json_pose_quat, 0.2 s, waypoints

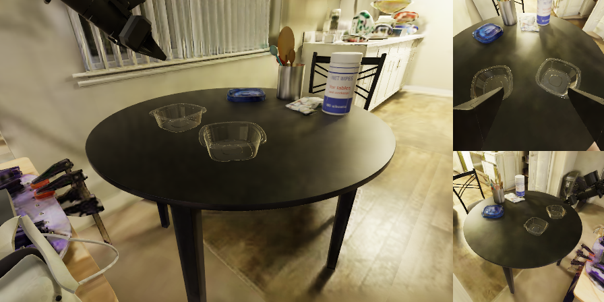R 415 -57 258, 75 -10 -65, -19 -98 -7, 86. Camera 120 -576 295, 63 62 -46, 69 -72 -3
{"arm": {"position": [0.415, -0.057, 0.258], "rotation": [0.008, 0.904, -0.099, 0.416], "gripper": 0.086}}

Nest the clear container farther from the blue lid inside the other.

{"arm": {"position": [0.457, -0.127, 0.203], "rotation": [0.019, 0.898, -0.198, 0.392]}}
